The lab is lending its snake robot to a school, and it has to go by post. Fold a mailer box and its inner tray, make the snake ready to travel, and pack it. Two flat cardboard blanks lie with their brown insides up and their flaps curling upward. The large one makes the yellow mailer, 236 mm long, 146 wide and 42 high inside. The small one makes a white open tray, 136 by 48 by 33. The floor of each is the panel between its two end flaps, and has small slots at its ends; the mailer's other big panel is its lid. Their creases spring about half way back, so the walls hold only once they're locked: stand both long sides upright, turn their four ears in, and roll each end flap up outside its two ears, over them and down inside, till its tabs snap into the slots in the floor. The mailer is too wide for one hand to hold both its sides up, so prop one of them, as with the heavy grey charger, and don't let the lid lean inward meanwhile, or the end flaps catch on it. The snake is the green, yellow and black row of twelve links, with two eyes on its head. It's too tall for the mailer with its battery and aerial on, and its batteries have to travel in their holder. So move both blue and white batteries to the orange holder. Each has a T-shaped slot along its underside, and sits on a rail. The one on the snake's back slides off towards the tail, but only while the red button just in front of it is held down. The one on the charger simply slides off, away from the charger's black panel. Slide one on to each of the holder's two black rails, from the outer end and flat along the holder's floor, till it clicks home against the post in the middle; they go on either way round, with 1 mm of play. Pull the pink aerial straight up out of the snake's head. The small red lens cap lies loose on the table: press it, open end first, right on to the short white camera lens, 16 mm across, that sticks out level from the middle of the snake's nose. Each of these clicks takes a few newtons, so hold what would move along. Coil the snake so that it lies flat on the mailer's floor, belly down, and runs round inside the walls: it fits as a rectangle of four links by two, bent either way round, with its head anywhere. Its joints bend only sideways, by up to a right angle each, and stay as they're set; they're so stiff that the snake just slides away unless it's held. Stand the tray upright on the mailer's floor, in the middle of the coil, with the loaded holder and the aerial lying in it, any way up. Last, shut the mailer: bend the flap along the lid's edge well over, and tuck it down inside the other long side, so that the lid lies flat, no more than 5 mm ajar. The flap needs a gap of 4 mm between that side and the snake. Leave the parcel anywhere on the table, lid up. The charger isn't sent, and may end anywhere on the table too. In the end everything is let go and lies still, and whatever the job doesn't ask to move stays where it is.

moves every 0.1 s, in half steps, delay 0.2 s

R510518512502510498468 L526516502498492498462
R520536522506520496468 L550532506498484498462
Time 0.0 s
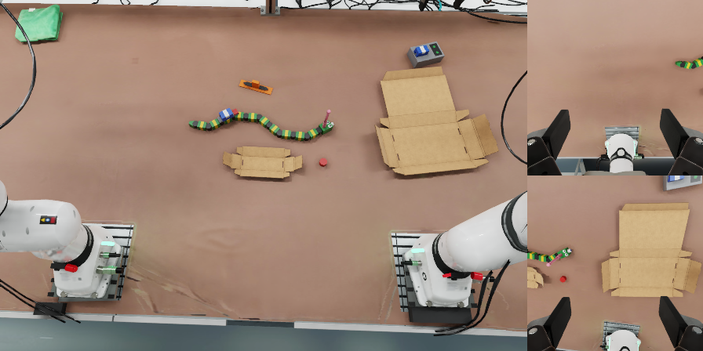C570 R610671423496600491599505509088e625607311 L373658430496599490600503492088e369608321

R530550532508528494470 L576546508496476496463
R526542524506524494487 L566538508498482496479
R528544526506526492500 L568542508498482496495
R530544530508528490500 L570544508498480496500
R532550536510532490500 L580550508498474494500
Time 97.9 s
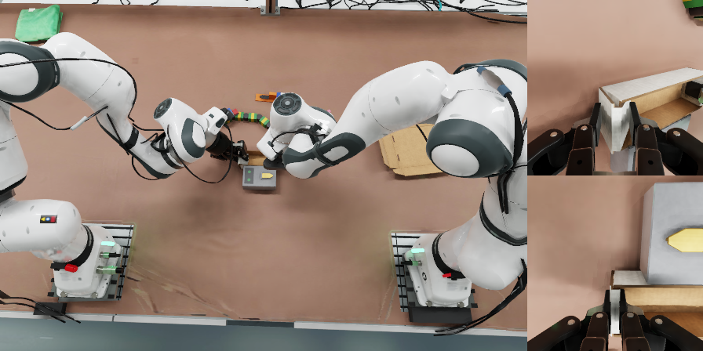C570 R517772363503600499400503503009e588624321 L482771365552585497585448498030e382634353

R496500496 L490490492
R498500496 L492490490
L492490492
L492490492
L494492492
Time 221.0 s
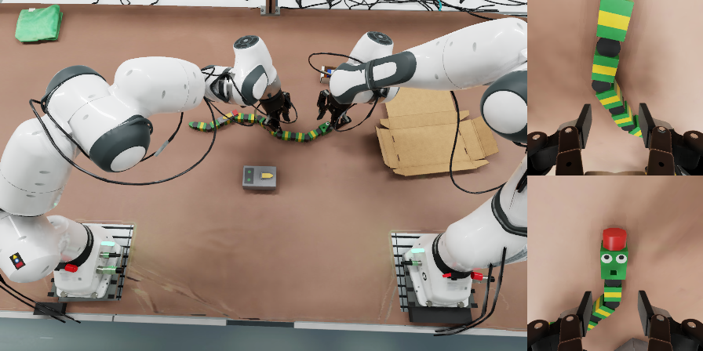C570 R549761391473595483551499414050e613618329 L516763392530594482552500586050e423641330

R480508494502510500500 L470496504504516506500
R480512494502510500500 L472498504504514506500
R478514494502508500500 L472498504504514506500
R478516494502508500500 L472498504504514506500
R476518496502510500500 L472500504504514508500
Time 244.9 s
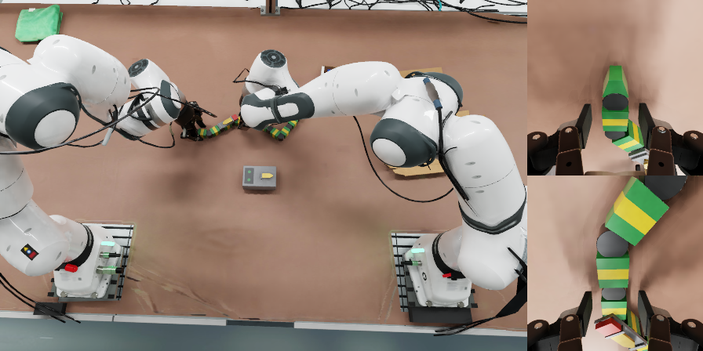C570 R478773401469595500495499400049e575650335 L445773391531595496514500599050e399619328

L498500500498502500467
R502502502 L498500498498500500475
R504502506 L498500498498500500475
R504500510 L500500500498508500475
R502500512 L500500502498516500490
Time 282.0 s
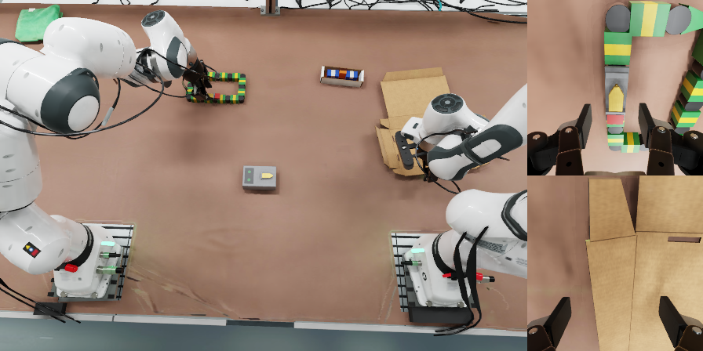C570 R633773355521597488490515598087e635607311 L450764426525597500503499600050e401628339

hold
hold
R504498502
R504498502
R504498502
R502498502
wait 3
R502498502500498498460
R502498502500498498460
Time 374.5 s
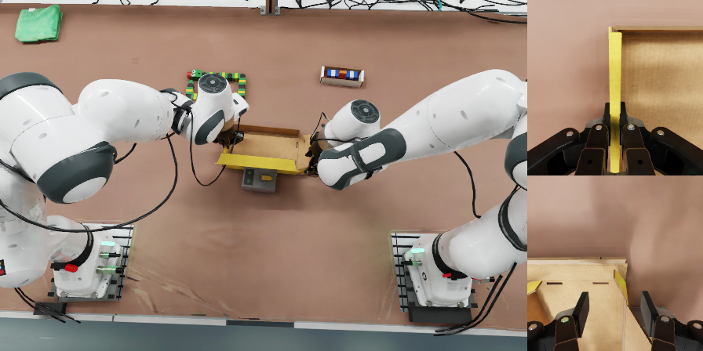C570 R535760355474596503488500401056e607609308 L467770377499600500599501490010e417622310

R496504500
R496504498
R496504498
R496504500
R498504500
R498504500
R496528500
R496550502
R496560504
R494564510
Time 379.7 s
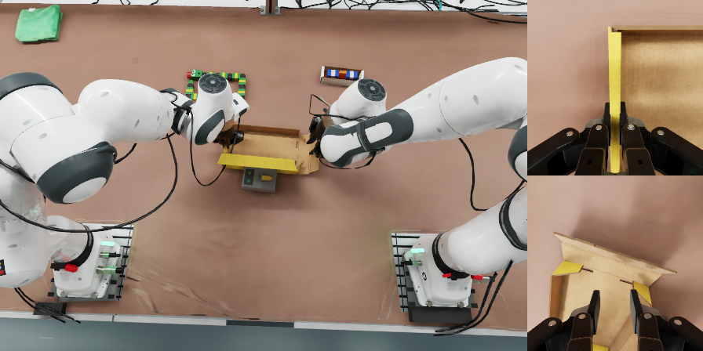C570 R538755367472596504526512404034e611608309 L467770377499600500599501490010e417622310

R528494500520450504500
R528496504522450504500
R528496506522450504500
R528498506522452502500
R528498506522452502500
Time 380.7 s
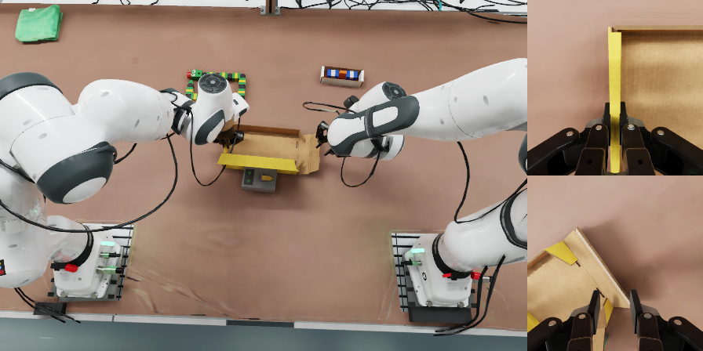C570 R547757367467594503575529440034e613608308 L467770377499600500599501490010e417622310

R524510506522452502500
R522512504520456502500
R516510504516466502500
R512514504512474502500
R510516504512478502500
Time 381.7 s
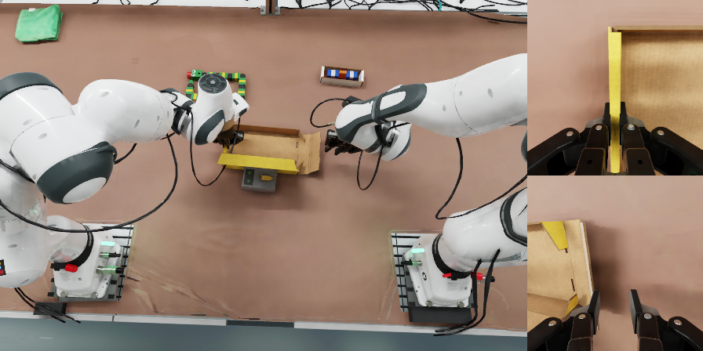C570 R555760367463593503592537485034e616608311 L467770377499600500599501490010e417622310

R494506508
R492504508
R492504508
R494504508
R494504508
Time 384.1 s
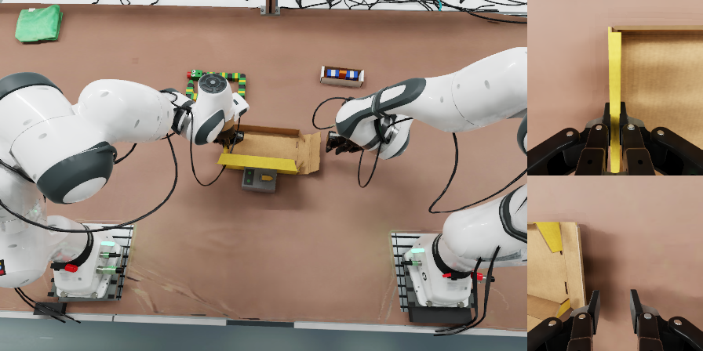C570 R557764368463593501592537489034e616611317 L467770377499600500599501490010e417622310

R464546500
R454530502
R448516504
R444510504
R442508504
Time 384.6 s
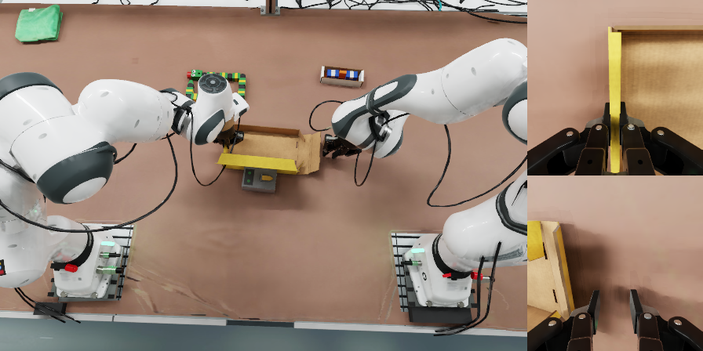C570 R554771368462592497592538488034e616615326 L467770377499600500599501490010e417622310

R444506504
R446504504
R448502504498504506500
R452500504500504512500
R454492504500504518500
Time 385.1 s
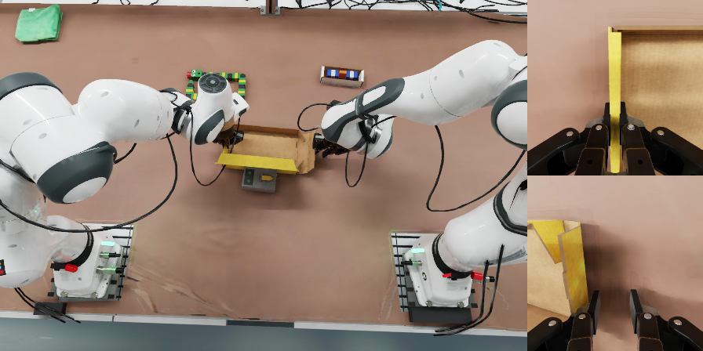C570 R545770369462592498592538489034e614617327 L467770377499600500599501490010e417622310

R458482504500502524500
R464476504498502526500
R464472506498502528500
R464472506498502520500e544514528
R462476506498502514500e518506512
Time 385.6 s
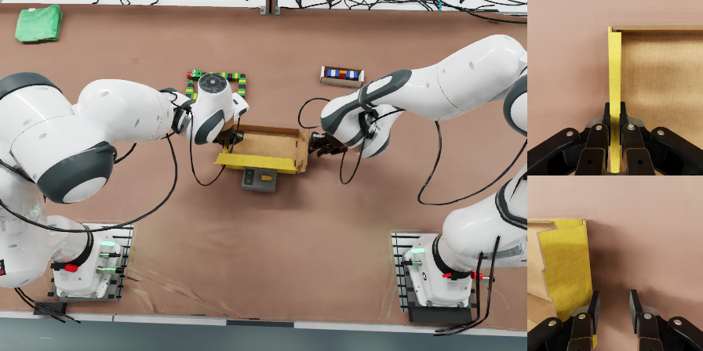C570 R541766369452588499587547489034e619618331 L467770377498600500599502490010e417622310

R458482506498502508500
R452486500498500506500
R448490500
R446496500
R446500498
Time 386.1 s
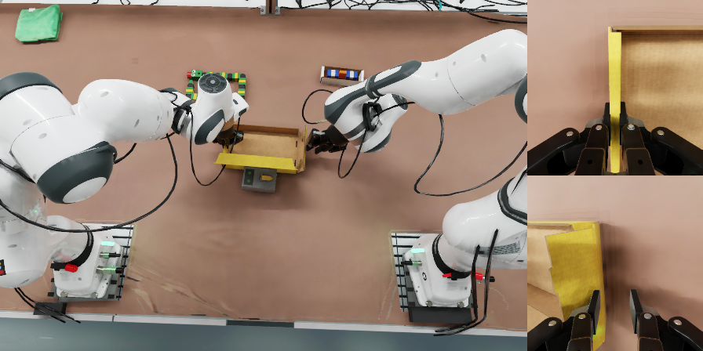C570 R539765370449586500585551489034e623619333 L467770377498600500599502490010e417622310

R446506498496504504500
R448510500496504502500
R450512500496504500500
R456516500494504494500
R460516500494504490500
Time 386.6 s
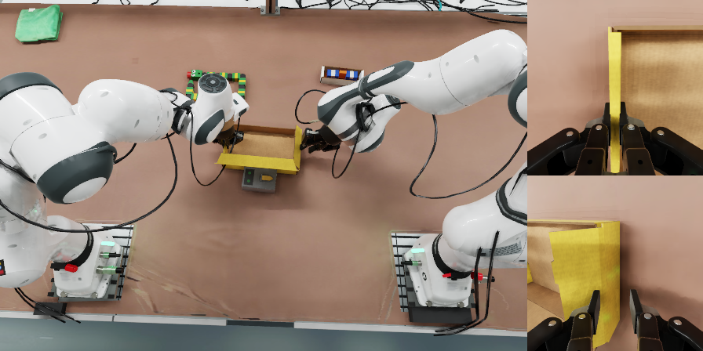C570 R533764371448585500585552490034e619620333 L467770377498600500599502490010e417622310

R466516496494502488500
R472510496496502488500
R480510494496500480500
R484512492494500474500
R490512490496500466500
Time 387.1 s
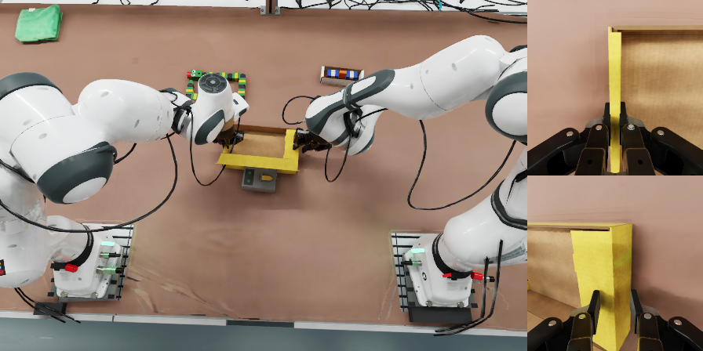C570 R528766372454589499588546489034e609620330 L467770377499600500599501490010e417622310

R492512488498500462500
R498514486500500458500
R502516486500500456500 L496500500
R504520488500502456500 L494500500
R506522488500502460500 L494500500
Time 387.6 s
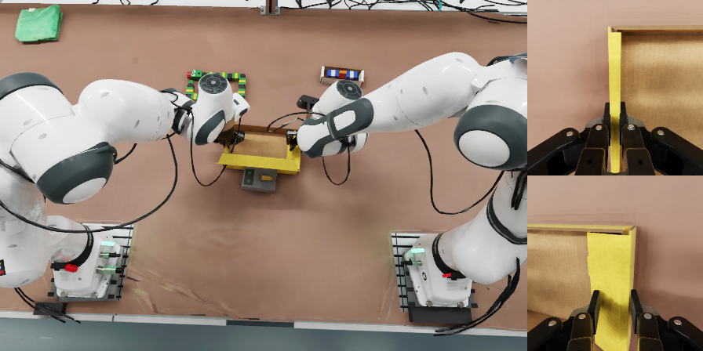C570 R526768372475597499597524490034e596619320 L468770377499600501599501490010e417622310

R506522490500502472500 L494500500
R504524494500502482500 L494500500
R504524496498502488500 L494500500
R506524496498502490500 L494500500
R506524496498502490500 L494500500
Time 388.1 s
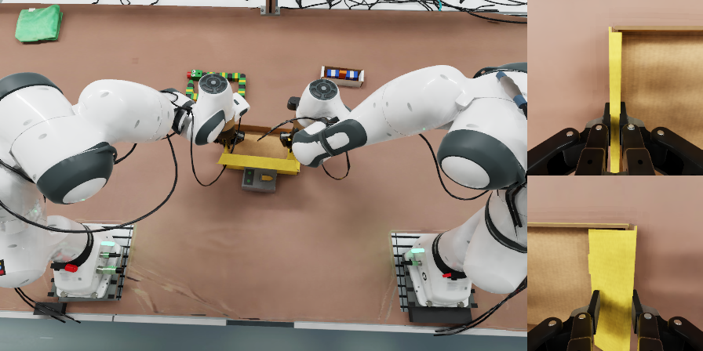C570 R526768371489599500599511490034e590619314 L468770377499600501599501490010e417622310

R506524496500502492500 L494500500
R504522496500502492500 L494500500
R504520496 L494500500
R504512498 L494500500
R504506498 L494500500
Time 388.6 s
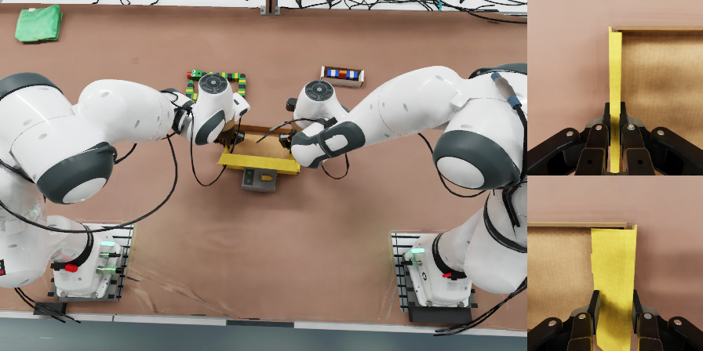C570 R527770371492600500599508490034e589620315 L468770377499600501599501490010e417622310

R504498500 L496500500
R504494500 L496500500
R504494500 L496500500
R504494500 L496500500
R504494500
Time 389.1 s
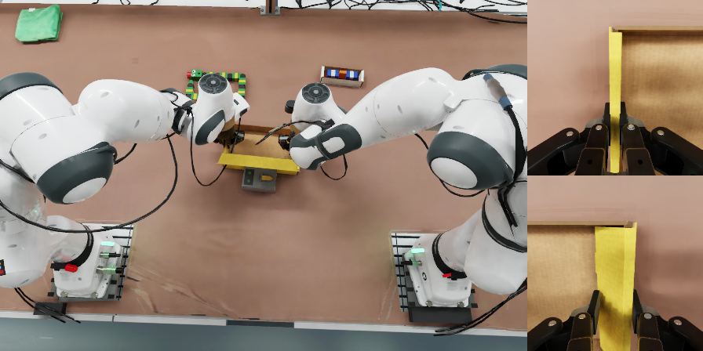C570 R526772371493600500599507490034e588621315 L467770377499600501599501490010e417622310

R506494500
R506496500
R506496498
R506496498
R508494498500500490466
R512494498500500480466
R506494498500500484468
R500496498500500490485
R496500500500500496490
R496502500500500498490
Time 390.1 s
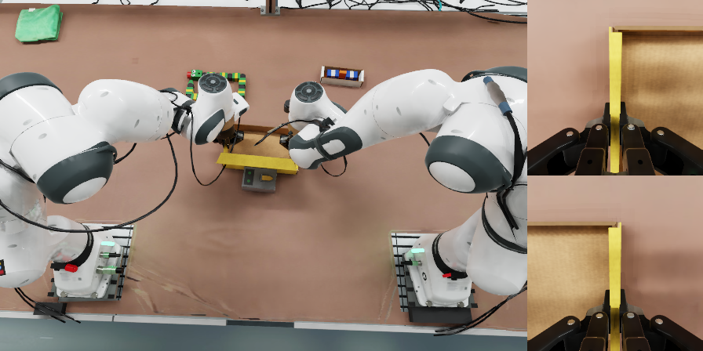C570 R528771370501600499599499489010e587621314 L467770377499600500599501490010e417622310

R496502500500500500490
R496502500
R496502500
R496502500
R496502500
R496502500
R496504500
R496504500
R496504500
R496502500500498500520 L500500500500500500520
R498502502500500500520 L500500500500500500520
R498502500500500500520 L502500500500502500520
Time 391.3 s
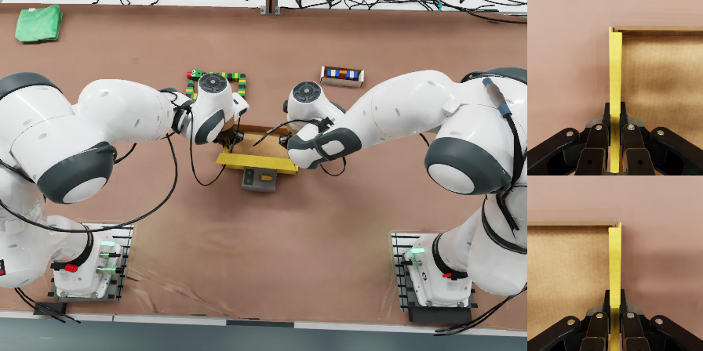C570 R528770370502600499599498489010e586621313 L467770377499600500599501490010e417622310

R496500502500500500509 L504500500500502500511
R494470502 L506470498
R494438504 L508442498
R496424504 L508426498
R500416502 L508418500
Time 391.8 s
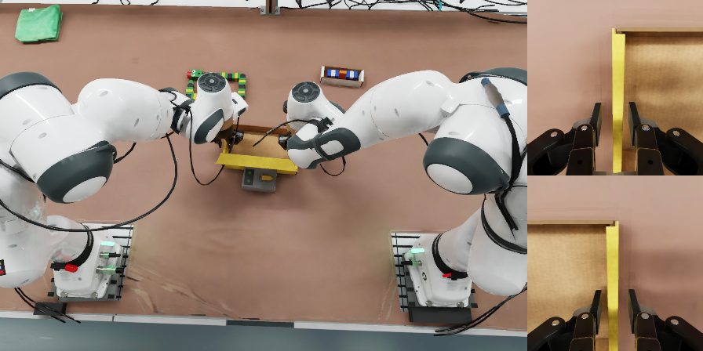C570 R528770371503600499599497490030e587620313 L466769378498600500599502489030e415621310

R512428510502492502500 L504432508502506500500
R520442520502484502500 L498448518502512500500
R536460542500470502500 L492468538504526498500
R546472560498460502500 L486482556506536498500
R540480552498468502500 L490488548506530498500
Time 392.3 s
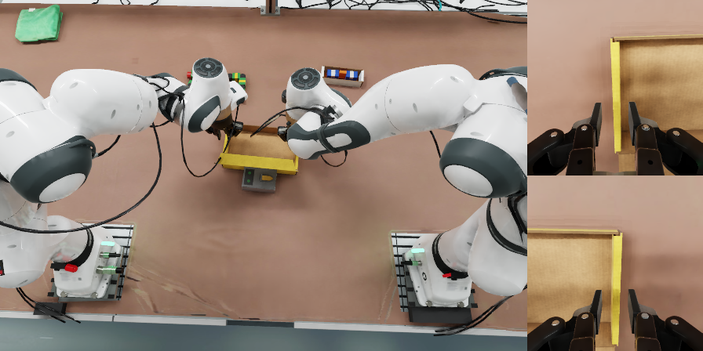C570 R529759374503600500600497495030e591617311 L466758380500600500599500483030e410617309

R542480560498464504500 L494490560506532496500
R540480564500458504500 L500490566506538496500
R530484552500464504500 L506492558506532496500
R532484558498462502500 L506494566508534496500
R534486564498458502500 L504498574508538496500
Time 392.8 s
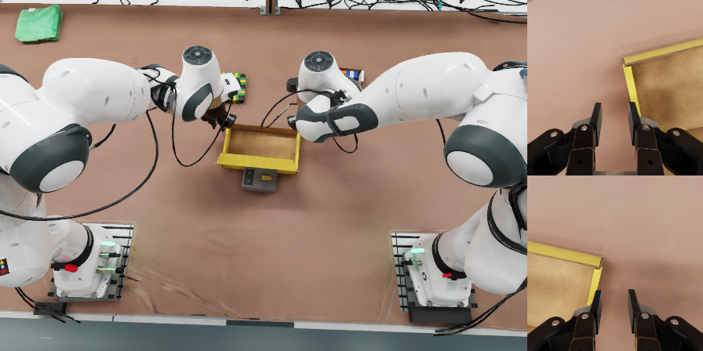C570 R537757386502600500598498517030e594617315 L461756390503600501592498462030e408617313

R524490554498464502500 L508502562506532496500
R528494564498462504500 L506506570506534496500
R532498570498456502500 L506510578508538496500
R524500558498464502500 L512512566506530496500
R528502564498462502500 L510514572506532496500
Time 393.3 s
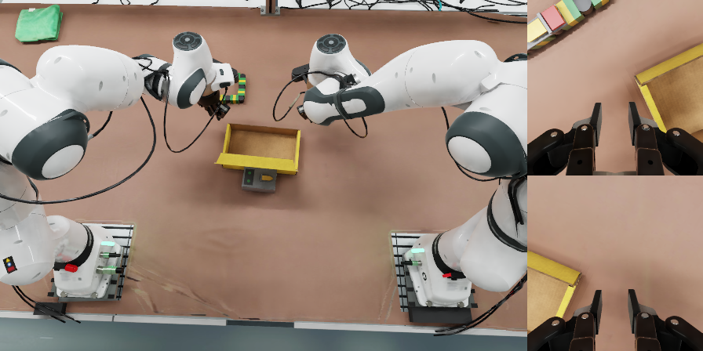C570 R544755397502600500592498539030e597618319 L458755400506600502581496442030e406617318

R530504570498456502500 L512516576506536494500
R522502558498462504500 L516516564504530494500
R526504566498462504500 L512516572504532494500
R530504572498458504500 L512516576504536494500
R522502560498464504500 L514516564504530494500
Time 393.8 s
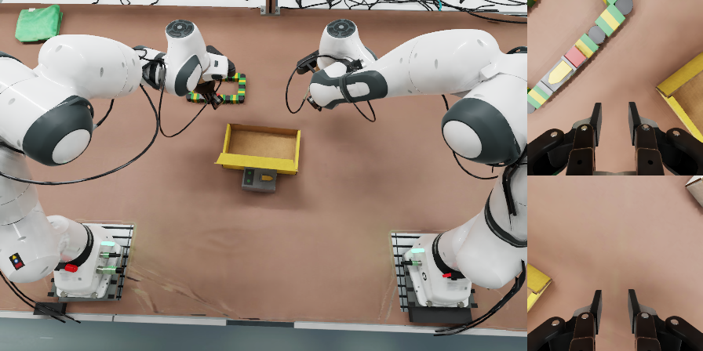C570 R551756408502600500581498559030e598620325 L456755411509600503567496426030e405620324

R526504568498462504500 L512518568504532494500
R528506572498458502500 L512518572502536494500
R522506560498464502500 L516516562502530494500
R526508568498462504500 L512518568502532494500
R528510574498456504500 L512522574502536494500
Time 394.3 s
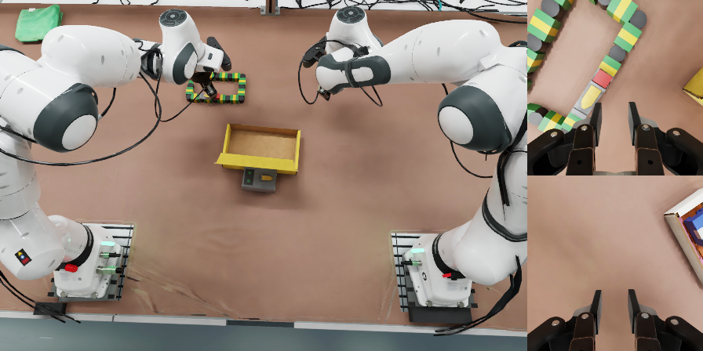C570 R558757420502600500565498576030e600624331 L453756422512599504548497412030e404624331

R522508564500464504500 L514520562500530494500
R526510570500462504500 L514522568500532494500
R530512576498458504500 L512524574502536494500
R522508562498464504500 L516522564502530494500
R522508566498464506500 L514524566502530492500e488552558
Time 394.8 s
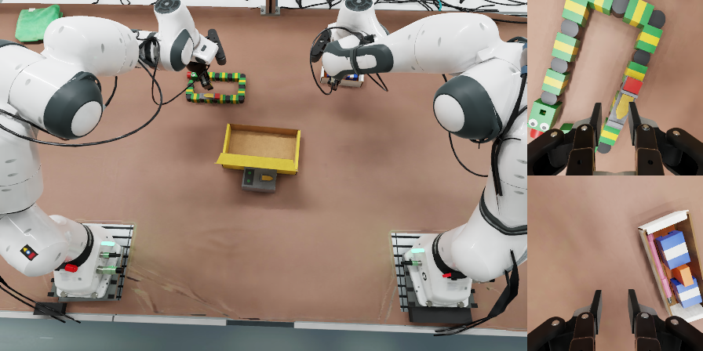C570 R564758431503600500546499589030e602629337 L451757433515599502527498404030e402628338

R520508562498466506500 L514524562500530494500e488552556
R518508558498468506500 L514524560500528494500
R512506548500474504500 L512520552502522496500
R508506540500478504500 L512522548502520498500
R504508534500480504500 L512522540502518498500
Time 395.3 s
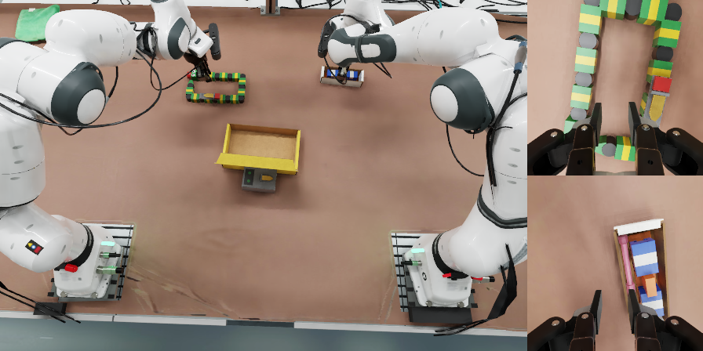C570 R570760441502600500528500596030e605634343 L450760442519598500509498400030e400634345

R502506528498482506500 L512522538502516500500
R504506526498484506500 L512522536500514500500
R506506526500486506500 L510520534500514500500
R506504526500488506500 L510520532500514500500
R504504524500488506500 L508520532502512500500
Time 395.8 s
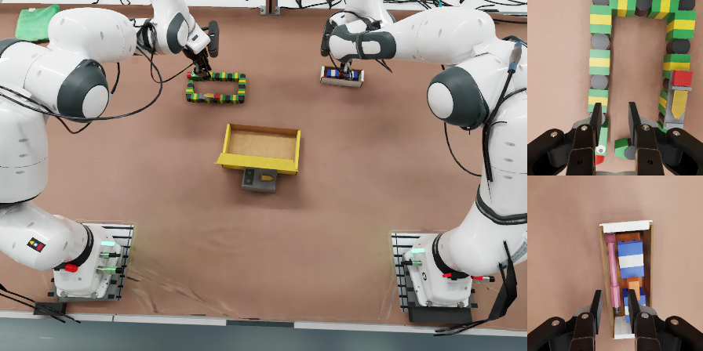C570 R571762445502600500520500598030e605638346 L449761446521598499500499400030e399638349

R502504522500488506500 L508518530502510500500
R500502518500490506500 L510516524500508500500
R498500514498492506500 L512514518
R496496510498494504500 L512512514
R496494510500494504500 L512512512
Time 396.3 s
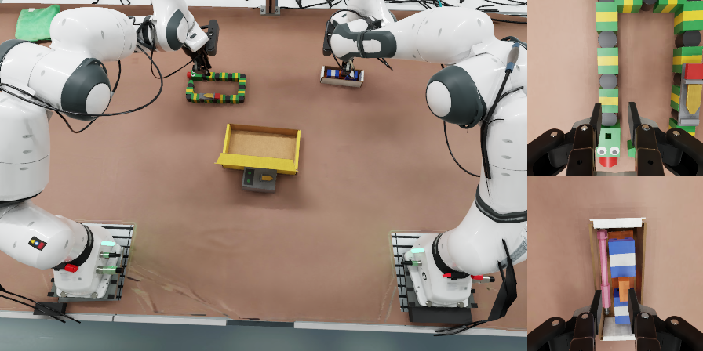C570 R573764448502600500516500599030e606640348 L449762449522598499494500400030e398641351

R496494510500496506500 L512512512
R496496508500496506500 L510512510
R498496506500496506500 L508510508
R500498506 L504506506
hold
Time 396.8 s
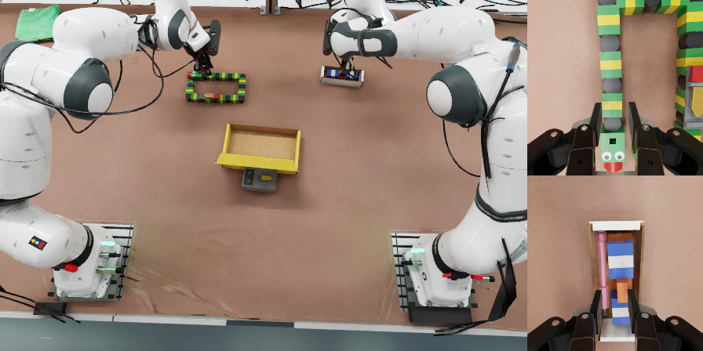C570 R572763448501600500514500599030e607640349 L450764450521598498492500400030e398643352

hold
L500494498
L498496496
L498496496
L498496496
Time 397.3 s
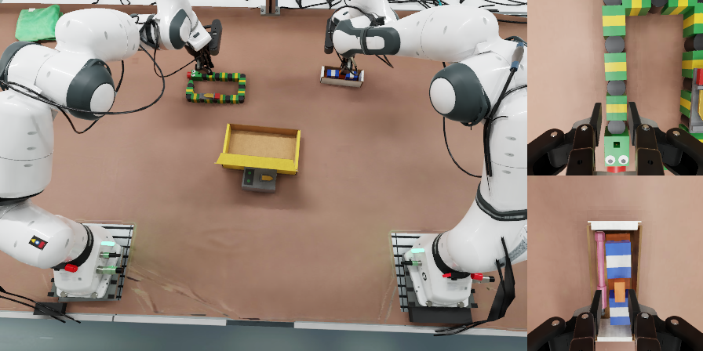C570 R572763449499600499514501599030e608640349 L450764451521598498493500400030e398644353

L498496496
L498496496
L498498496
L498498496
L498510494500500500520
L498522494500500500520
L498530494500498500520
L498530496502498500507
L500532500
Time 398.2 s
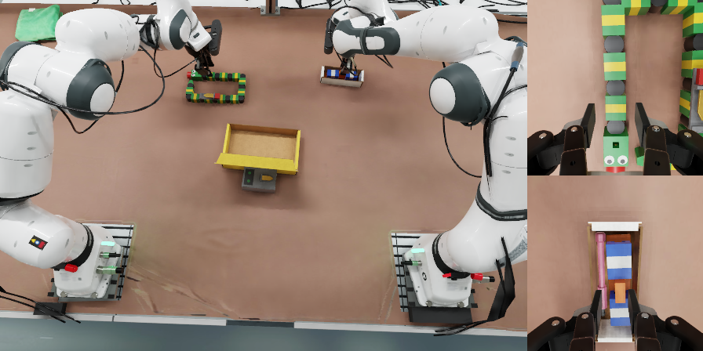C570 R572763449499600499514501599030e608640349 L450765451521598497493499400050e398644353

L500532502
L502532504
L502532504
L502532504
L502530504
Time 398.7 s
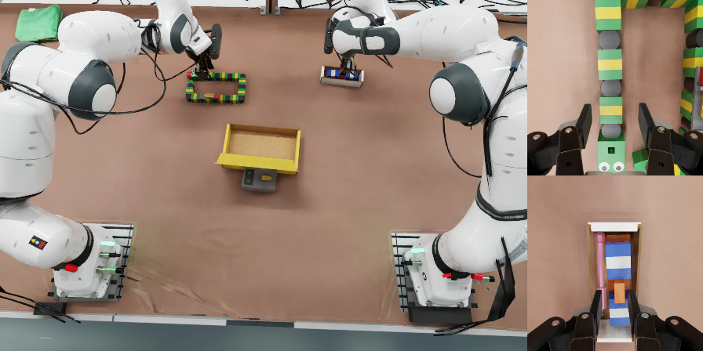C570 R572763449499600500514500599030e608640349 L450769450520598497493499400050e399645354

L502524506
L502520506
L502514506
L502512506
L502512506
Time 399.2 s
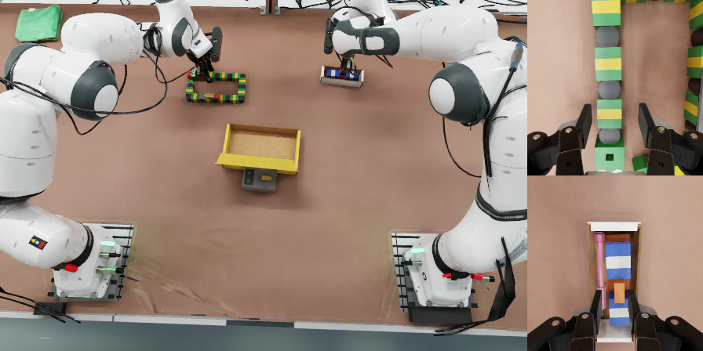C570 R572763449500600500513500599030e608640349 L450771450520598497493499400050e399647354

L502512506
L502512504
L502510502
L502506500
hold
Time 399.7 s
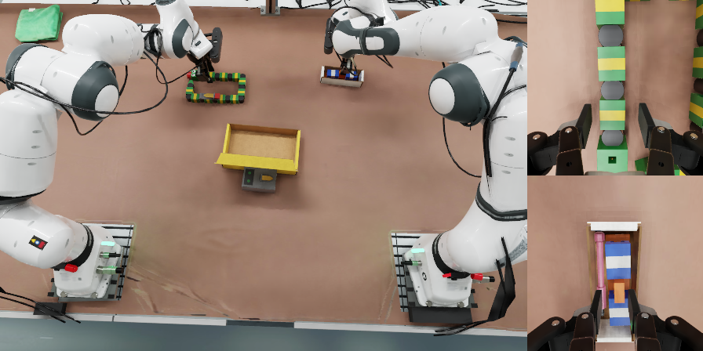C570 R572763449500600500513500599030e608640349 L450772450520598499494500400050e399647355

hold
L502496500
L502496500
L502496500
hold
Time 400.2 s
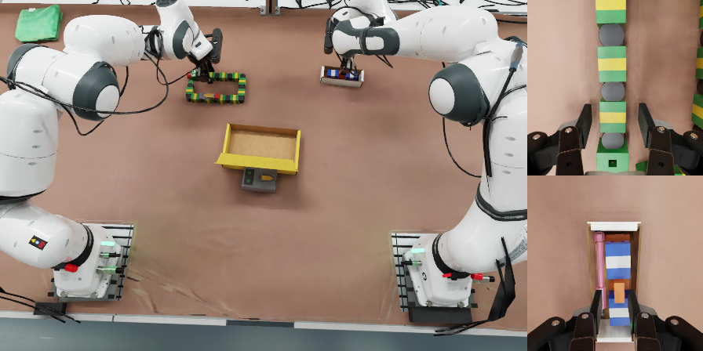C570 R572763449500600500513500599030e608640349 L450773450521598499494500400050e399648355

hold
hold
hold
hold
L500496500500500500460
L500496500500500500460
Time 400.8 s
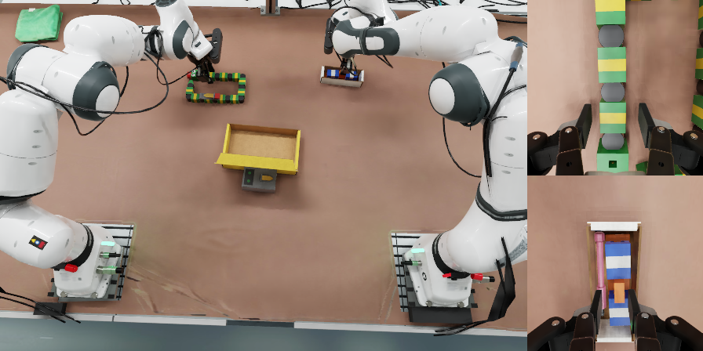C570 R572763449500600500513500599030e608640349 L450773450521598499494500400050e399648355

L500496500500500500460
L500498500500500500466
L500498498498500502475
L500498498498500502475
L500498498498500502475
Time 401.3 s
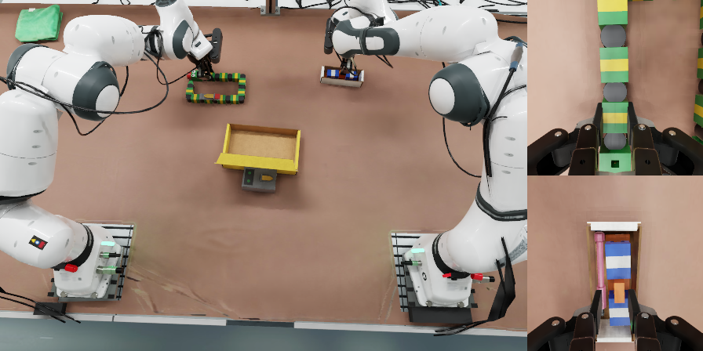C570 R572763449500600500513500599030e608640349 L450773451521598499494500400025e399647355

hold
hold
hold
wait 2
L500498504
L500498506
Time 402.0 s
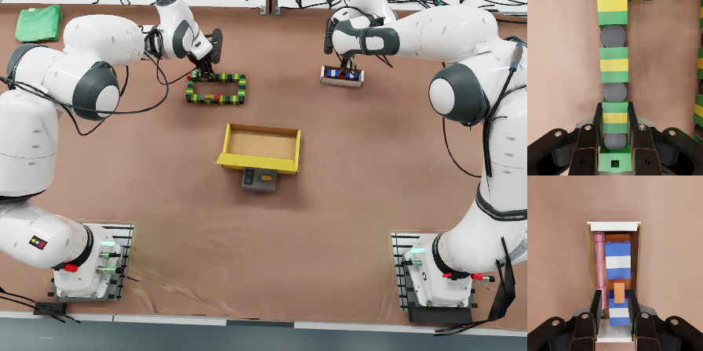C570 R572763449500600500514500599030e608640349 L450773450521598498493499400025e399647355

L500498506
L498500504
hold
hold
hold
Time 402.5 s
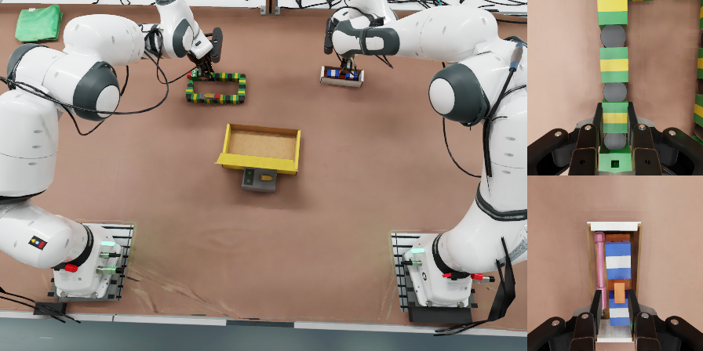C570 R572763449500600500514500599030e608640349 L450772450521598498493499400025e399647355

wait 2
L500474500
L500444500
L502430498
L502424492
L510434474
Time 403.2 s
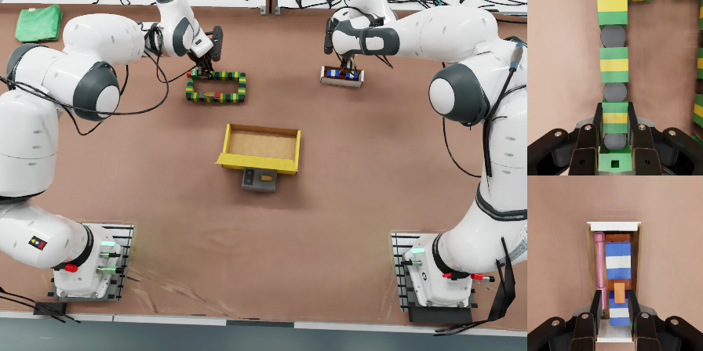C570 R572763449500600500514500599030e608640349 L450769451520598498494500400025e400646354

L516450458
L528464432
L535470412500502500490
L539470402
L526474420
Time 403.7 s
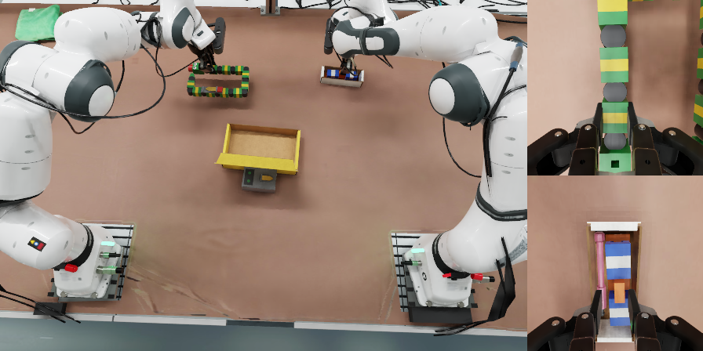C570 R572763449500600500514500599030e608640349 L456760447520598498493499400025e400640350

L524470420
L526470420502502498490
L524470424
L532474416
L535478410
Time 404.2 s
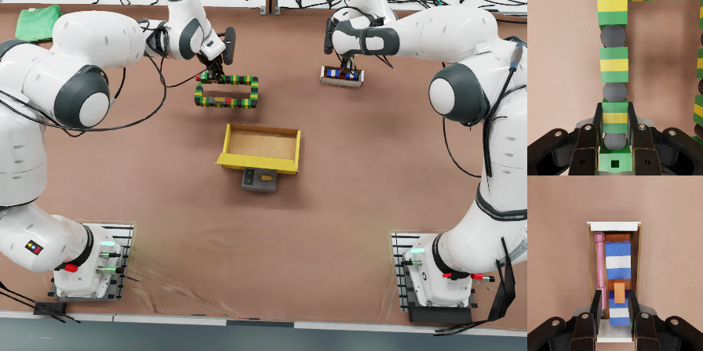C570 R572763449500600500514500599030e608640349 L464757434520598497492499400025e402633343

L535482410
L537484406502502500490
L539486404
L539486404
L528488426e488466468
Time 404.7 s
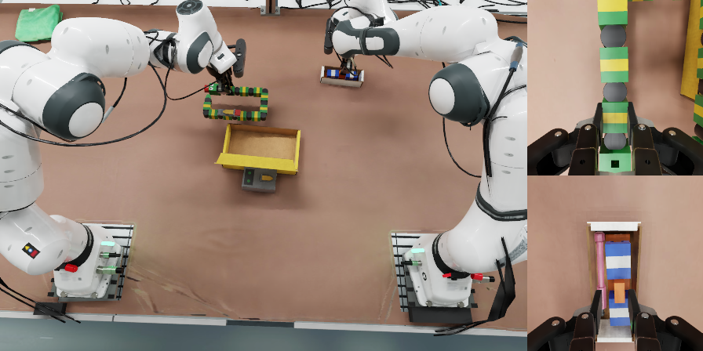C570 R572763449500600500514500599030e608640349 L473755420520598497491498400025e404628337

L526488426502502498490e486468470
L526490424
L532490416
L524488430
L528490426504502498490
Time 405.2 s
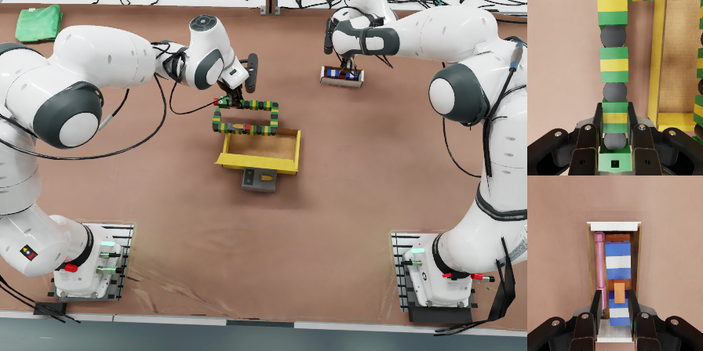C570 R572763449500600500514500599030e608640349 L481755407519598496491498400025e406626332

L530492426
L530494426
L524494432502502496490
L518494442
L510492452
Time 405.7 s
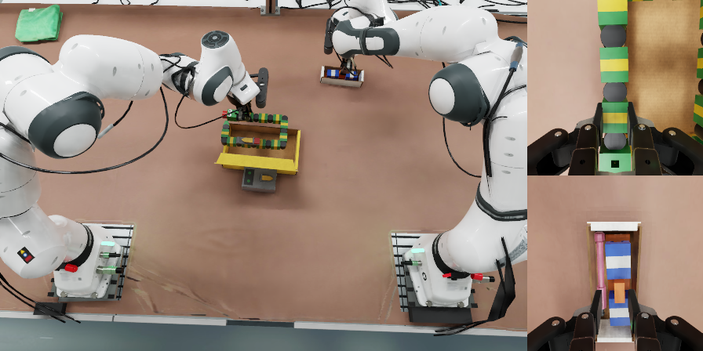C570 R572763449500600500514500599030e608640349 L488756396519598496490498401025e408624328

L506492460
L506490464
L504490466
L504488468504502498490
L504488470
